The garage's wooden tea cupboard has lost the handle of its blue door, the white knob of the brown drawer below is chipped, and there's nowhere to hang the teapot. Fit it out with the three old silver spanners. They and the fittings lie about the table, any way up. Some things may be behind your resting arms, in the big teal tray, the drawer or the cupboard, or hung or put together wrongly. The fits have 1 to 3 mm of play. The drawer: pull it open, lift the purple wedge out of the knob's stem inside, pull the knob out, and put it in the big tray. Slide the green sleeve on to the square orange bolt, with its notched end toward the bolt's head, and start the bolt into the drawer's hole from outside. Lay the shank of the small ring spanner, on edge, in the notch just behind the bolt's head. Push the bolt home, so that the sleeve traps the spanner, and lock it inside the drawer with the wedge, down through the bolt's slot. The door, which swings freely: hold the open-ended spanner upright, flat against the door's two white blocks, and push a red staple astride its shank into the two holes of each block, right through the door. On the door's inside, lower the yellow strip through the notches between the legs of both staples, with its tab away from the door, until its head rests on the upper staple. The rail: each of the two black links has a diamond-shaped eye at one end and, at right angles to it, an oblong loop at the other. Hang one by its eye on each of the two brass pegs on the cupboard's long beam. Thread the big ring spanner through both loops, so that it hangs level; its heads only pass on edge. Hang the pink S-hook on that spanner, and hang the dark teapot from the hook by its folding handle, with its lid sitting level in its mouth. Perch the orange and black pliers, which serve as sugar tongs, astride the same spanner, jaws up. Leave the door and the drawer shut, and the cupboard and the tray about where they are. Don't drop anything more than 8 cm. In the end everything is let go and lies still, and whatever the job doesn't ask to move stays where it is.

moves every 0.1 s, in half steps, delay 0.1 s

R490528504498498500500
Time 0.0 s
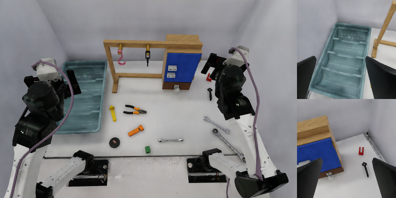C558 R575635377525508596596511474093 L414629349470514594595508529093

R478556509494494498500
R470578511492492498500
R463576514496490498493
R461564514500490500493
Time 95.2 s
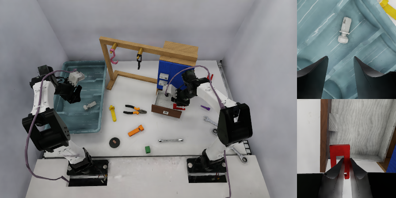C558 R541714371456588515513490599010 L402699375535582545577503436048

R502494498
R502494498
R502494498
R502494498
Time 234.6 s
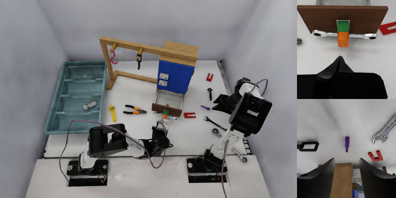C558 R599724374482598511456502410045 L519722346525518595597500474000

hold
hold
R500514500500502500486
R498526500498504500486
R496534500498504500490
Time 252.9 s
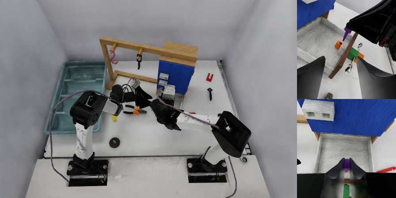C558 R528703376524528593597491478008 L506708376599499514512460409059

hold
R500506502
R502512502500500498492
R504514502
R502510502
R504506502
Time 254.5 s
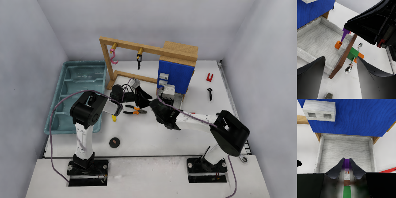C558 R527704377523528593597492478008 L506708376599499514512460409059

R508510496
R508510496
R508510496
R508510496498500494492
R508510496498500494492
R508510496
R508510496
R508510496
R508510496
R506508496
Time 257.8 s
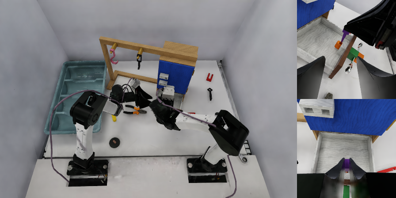C558 R528705377524528593597490478008 L506708376599499514512460409059

hold
hold
hold
hold
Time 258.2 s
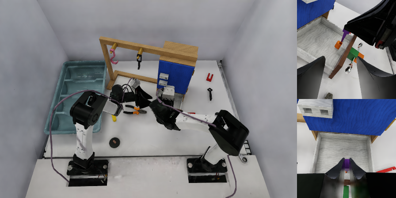C558 R529705377525527593597489477008 L506708376599499514512460409059

hold
R500500500
R500500498500502500492
hold
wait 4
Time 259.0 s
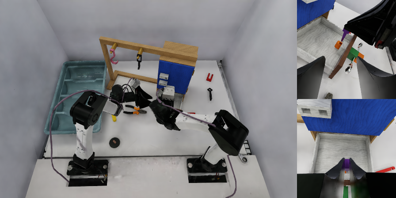C558 R529705377526527593596489476008 L506708376599499514512460409059

hold
hold
hold
R498496502
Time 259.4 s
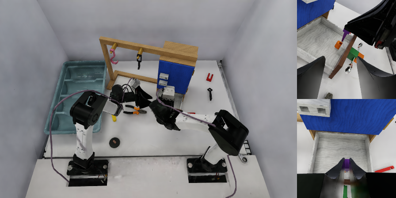C558 R529706376526528592596488476008 L506708376599499514512460409059

R498496502
R498496502
R496494502
R496494502
R498494502
R498494504
R496494504
R496494502
R496494502
R496494502
R496494504
R496494502
R496494504
R496494502
R496494504
R496494502
R496494504
R496494502
R494494502
R492494502
R492494502
R492494502
R492492502
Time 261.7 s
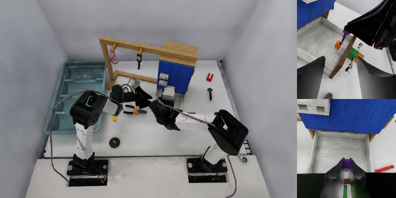C558 R530706376527528592596488476008 L506708376599499514512460409059

R492490502
R492490502
R492490502
R492490502
R492490502
R492490502
R492492502
R494496500
R496498500
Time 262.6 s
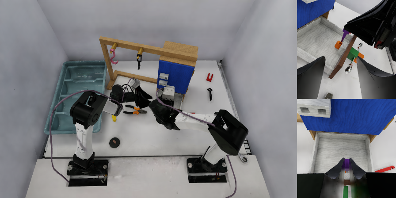C558 R529705377527528592596489475008 L506708376599499514512460409059

R496498500
R496498500
R496498498
R496498498
R496498498
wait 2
R496502500502500498492
R498504500
R498508502
R498510502
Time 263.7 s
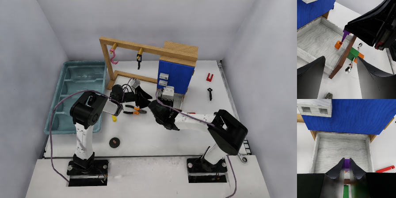C558 R529705376527527592596488475008 L506708376599499514512460409059

R498514502
R498516500
R498514500
R498514498
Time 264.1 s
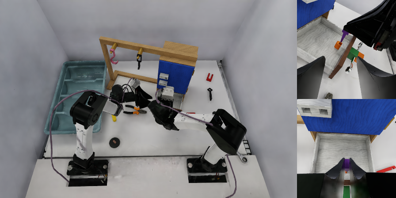C558 R528705377528526593596489474008 L506708376599499514512460409059

R498514498
R500514498
R500514498
R500514498
R500514498
R500516498
R500514498
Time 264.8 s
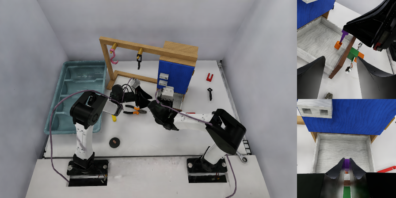C558 R528706377528525593596490474008 L506708376599499514512460409059

R502514496496498498492
R502514496494498496492
R502514496494498496492
R502514496494498496492
R502514496494498496492
R502514496494498496492
R502514496494498496492
R502514496494498496492
R502514496494498496492
R502514496494498496492
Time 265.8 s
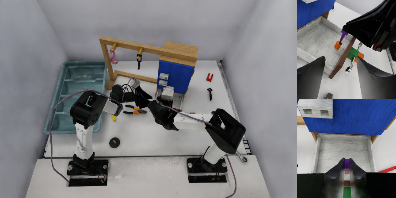C558 R528706377528525593596490474008 L506708376599499514512460409059

R502514496496498496492
R502514496496498496492
R500500500500500500492
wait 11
R500490500
R500482500
R504474498498500498492
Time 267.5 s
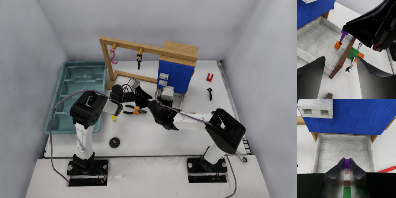C558 R528706377528525592596489474008 L506708376599499514512460409059

R506468496496500496492
R506470496
R504470498
R500468500504500506492
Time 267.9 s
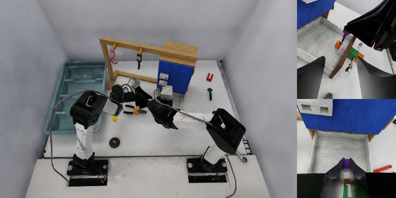C558 R529706376529529591595483475008 L506708376599499514512460409059

R496464504508500510492
R496462504509500512492
R496462506511500512492
R496462506511500512492
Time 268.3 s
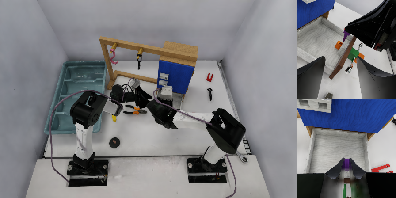C558 R529706376529529591595481475008 L506708376599499514512460409059

R496462506511502512492
R496462506511502512492
R496462506511502512492
R496462506511502512492
R496462506511502512492
R496464506511502512492
R496470506508502510492
R496480506506502506492
R496488506504502504492
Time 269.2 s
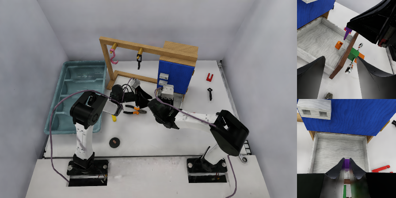C558 R529703376528528592596485475008 L506708376599499514512460409059

R498492504
R498492504
R498494504
R498494504
R498494504
R498494504
R498494504
R498494504
R500496502
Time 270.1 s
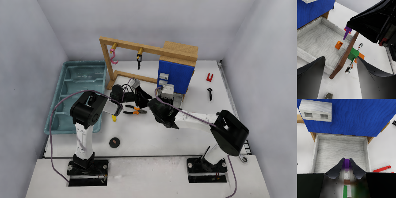C558 R529702376528528592596486475008 L506708376599499514512460409059

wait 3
R502504502
R502508502
R502514500
R502520500
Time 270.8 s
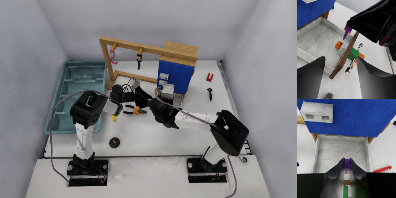C558 R528702376528528592596487475008 L506708376599499514512460409059

R504522498
R506524498
R508526496
R510526496496502494492
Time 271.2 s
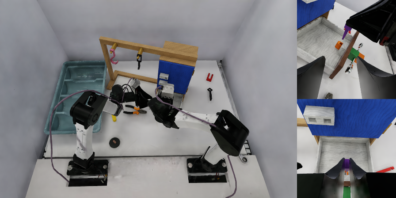C558 R527701377527527592596490474008 L506708376599499514512460409059

R510526496496502494492
R510526496496502494492
R510526494496502492492
R510526494496502492492
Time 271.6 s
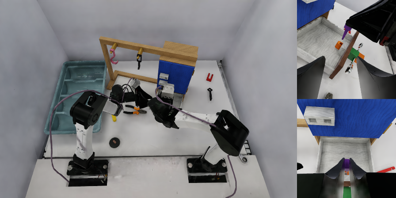C558 R527701377527527592596491474008 L506708376599499514512460409059

R510526494496502492492
R510526494496502492492
R510526494496502492492
R512526493496502490492
R512526493496502490492
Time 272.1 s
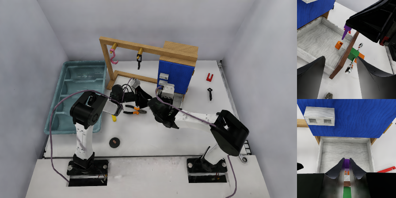C558 R527701377527527592596492474008 L506708376599499514512460409059

R512526493496502490492
R512526493496502490492
R512526493496502490492
R512528493496502490492
R510526494496502492492
R510518496496500494492
R506510496
R506510496
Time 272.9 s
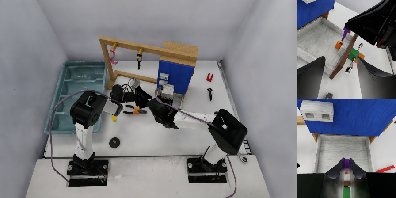C558 R528703377528527592596489474008 L506708376599499514512460409059

R506508496
R506508496
R506510496
R506508496
R506510496500502496492
R506512494
R506512494
R506512494
R506510496
R506510496
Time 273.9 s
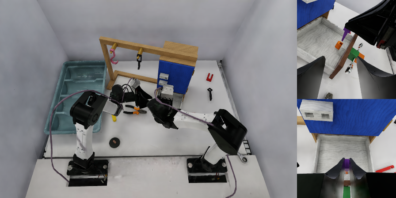C558 R528703377529527592596488473008 L506708376599499514512460409059

R506510496
R506510496
R506510496
R506510496
R506510496
R504508496
R502506498
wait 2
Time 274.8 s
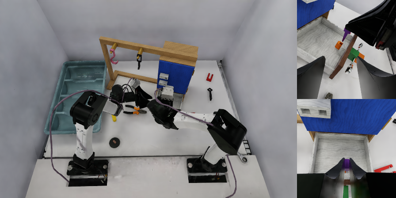C558 R529705376530527592595487473008 L506708376599499514512460409059

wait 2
R498504500
R500506500
R500510500
R500510500498502498492
R498512502
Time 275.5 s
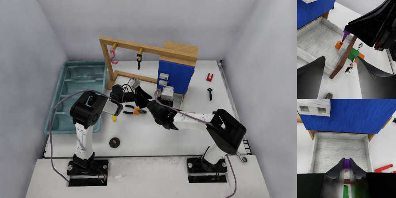C558 R529706376530527592595487473008 L506708376599499514512460409059

R498512502
R498510502
R498510502
R496510502
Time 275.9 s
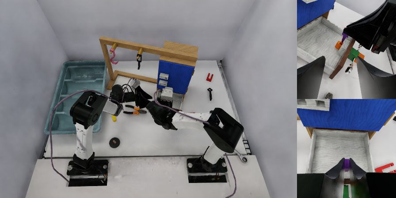C558 R529708376531527591595485472008 L506708376599499514512460409059

R496514502
R496516502
R496514502
R496512502
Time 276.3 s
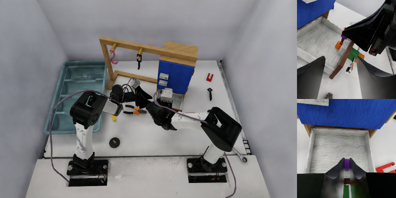C558 R529710376532527591595485472008 L506708376599499514512460409059

R496510502
R494506502
R494504502
R494504502
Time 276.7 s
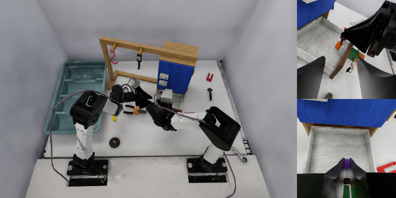C558 R529712376532527591595485471008 L506708376599499514512460409059

R494504500
R494504500
R494504500
R494504500
R494504500
R494504500
R494504500
R494504500
R494504500
R494504500
R496504500
R496502500
R496502500
R496502500
R494502500
R496502500
R496502500
R496504500
R496502500
R496502500
R500500500500500500492
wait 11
R500500500500500500514
R500500500500500500510
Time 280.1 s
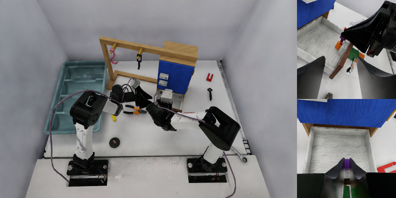C558 R529712376532526591595485471008 L506708376599499514512460409059

R500500500500500500509
R504502498
R506500498
R506500498
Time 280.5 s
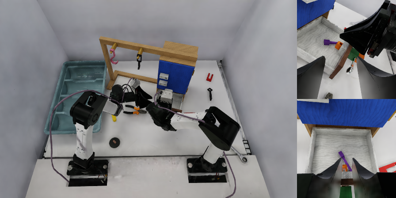C558 R529712376531526591595487471018 L506708376599499514512460409059

R501492488
R499484478
R492468458
R487454443498500494500
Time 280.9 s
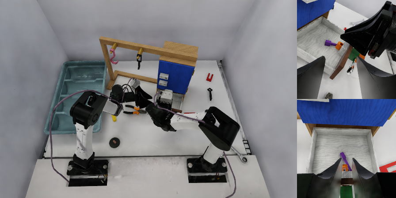C558 R528712375531526591595488471018 L506708376599499514512460409059

R492454452498500494500
R509460472500506494500
R526466503494510502493
R529468521487508513493
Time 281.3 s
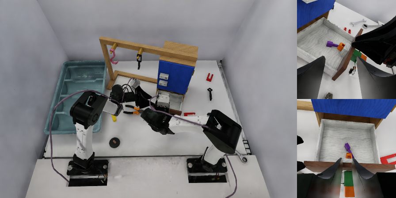C558 R523710368527529592596487476017 L506708376599499514512460409059

R526468533479504521491
R522468537475502527495
R511468530479500523500
R503476522483498521494
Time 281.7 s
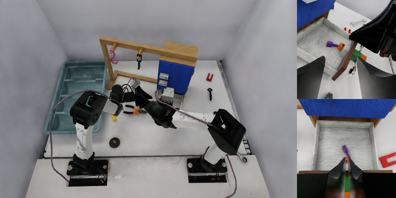C558 R527709372527541587596493474004 L506708376599499514512460409059

R503482516485496517495
R507480514489498515500
R507478514494500510500
R505476512498502508500
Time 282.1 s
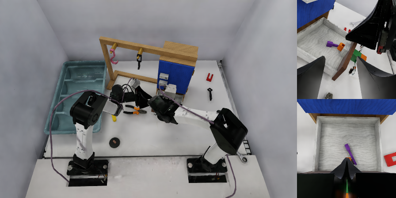C558 R527712374522551583597498476000 L506708376599499514512460409059

R502476510502502506500
R507474512504504504500
R509472512504504502500
R511472512506504502500
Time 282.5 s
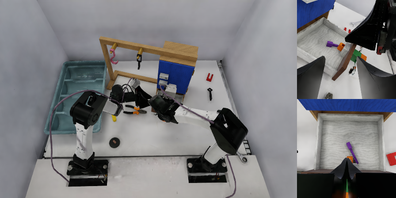C558 R526713373520553582597500477000 L506708376599499514512460409059

R511470514506504502500
R511470514506504502500
R511470514506504502500
R511470514506506502500
R511470514506506502500
R511470514506506502500
R511470514506504502500
R511470514506504500500
R511470512506504500500
R506470510506504500500
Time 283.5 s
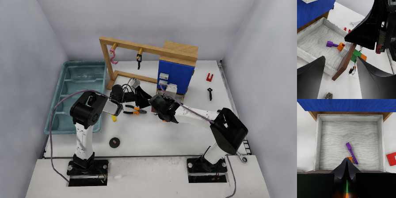C558 R526713374520554582597500477000 L506708376599499514512460409059

R506470510506502500500
R506470510506502500500
R506470510506504500500
R506470510506502500500
R506470510506502500500
R506472510506502500500
R506472510506502500500
R506472510506502500500
R506472510506502500500
R506472510506502500500
R506472510506504500500
R504476508
R506484504
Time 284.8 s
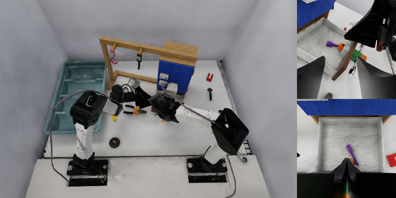C558 R526710375519553583597502476000 L506708376599499514512460409059

R510494500
R510498498
R510496498
R512496499498486492514
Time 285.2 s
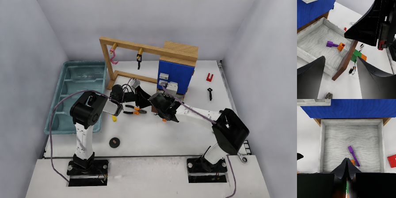C558 R526709375519552583597503476000 L506708376599499514512460409059

R512494501494472490506
R512494503491458488507
R508504500487450487500
R500516496485444485505
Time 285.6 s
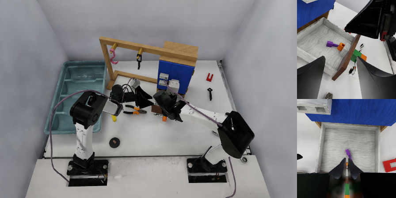C558 R528706377513553584599501485004 L506708376599499514512460409059

R494520494483440483500
R492522494485438483506
R492520492485436483500
R492520492487436485507
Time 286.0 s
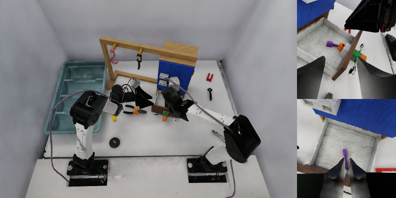C558 R530706377497558582600494508010 L506708376599499514512460409059

R490522492487436485500
R490524492487436485507
R490524490487434483505
R490526490489434482508
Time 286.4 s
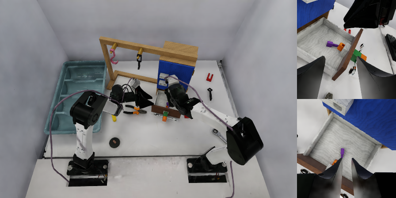C558 R531706378481563576594489532018 L506708376599499514512460409059

R488526491489434482505
R486526493489434482505
R484530495487436481500
R482538499487436483500
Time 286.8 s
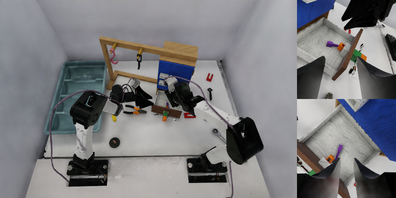C558 R532708379469567567582483555025 L506708376599499514512460409059

R482546499485438483500
R484540495487450489500
R484538493488458493500
R482532493490466496500
